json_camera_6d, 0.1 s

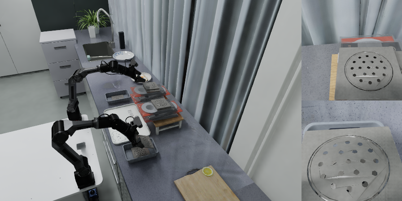R -66 222 1142, 56 57 60, 32 52 -79, 100. L -67 -172 1456, 81 24 54, 34 55 -76, 103. Camera 977, 0 -81 -59
{"right": {"position": [-0.066, 0.222, 1.142], "rotation": [0.765, -0.634, -0.115, 0.316, 0.525, -0.791], "gripper": 0.100}, "left": {"position": [-0.067, -0.172, 1.456], "rotation": [0.481, -0.797, -0.365, 0.339, 0.553, -0.761], "gripper": 0.103}}

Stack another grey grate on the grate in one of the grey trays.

{"right": {"position": [-0.066, 0.232, 1.154], "rotation": [0.795, -0.598, -0.103, 0.315, 0.552, -0.772], "gripper": 0.086}, "left": {"position": [-0.067, -0.172, 1.456], "rotation": [0.481, -0.797, -0.366, 0.338, 0.554, -0.761], "gripper": 0.104}}
